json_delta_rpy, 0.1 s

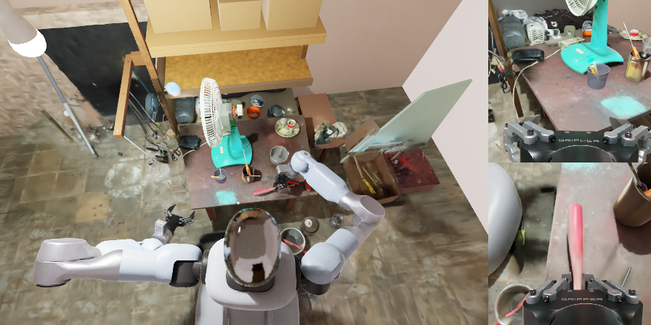R 478 -123 32, -6 34 -94, 96 27 3, 17. L 310 325 136, 81 -22 -54, -26 -96 0, 103. Camera -110 8 1353, 49 3 -87, 5 -100 -1

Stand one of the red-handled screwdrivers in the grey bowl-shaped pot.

{"right": {"position": {"x": 21.1, "y": -10.5, "z": 13.7}, "rotation": {"roll": -1.8, "pitch": -4.8, "yaw": 3.7}, "grip": 0.00}}
